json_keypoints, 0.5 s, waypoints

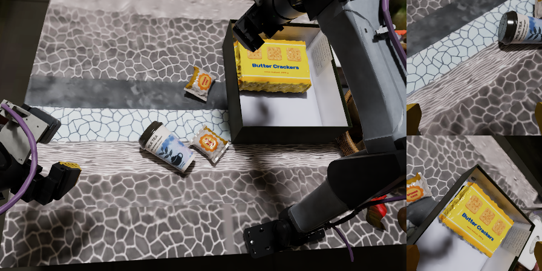R 415 -300 303, 55 -14 -82, 43 -79 43, 93. L 244 144 218, 44 -45 -78, -71 -71 1, 93. Camera 37 -17 730, 33 -21 -92, -25 -96 13
{"right": {"points": [349.7, -283.4, 402.2, 391.0, -255.8, 279.3, 439.9, -345.1, 327.2]}, "left": {"points": [191.7, 198.2, 311.4, 204.6, 104.5, 218.5, 284.2, 184.1, 217.6]}}

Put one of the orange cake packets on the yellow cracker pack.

{"right": {"points": [356.9, -227.4, 381.8, 407.7, -199.2, 262.6, 426.0, -304.4, 298.9]}, "left": {"points": [191.7, 198.3, 311.2, 204.4, 104.4, 218.4, 284.3, 184.3, 217.4]}}
